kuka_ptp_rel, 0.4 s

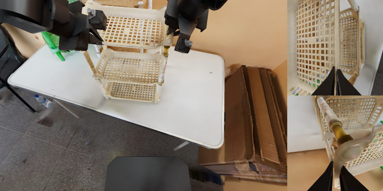R joints -102 27 97 -107 8 67 4, 570 -54 354, 41 25 -88, 7 95 30, 10. L joints 71 -54 -66 112 50 -42 -53, 533 153 348, 43 -45 -78, -84 11 -53, 3. Torso joints 40. Base. Camera 219 26 586, 50 0 -87, 0 -100 0

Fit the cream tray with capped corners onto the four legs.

R: PTP_REL {A1 0.31, A2 0.08, A3 0.05, A4 -0.18, A5 0.06, A6 -0.09, A7 0.39}
R: GRIP(0.0)
L: PTP_REL {A1 -0.35, A2 0.01, A3 -0.05, A4 -0.08, A5 -0.52, A6 0.03, A7 0.32}
L: GRIP(0.0)
SET_base({forward -0.8, left 0.1, turn_left -0.03})
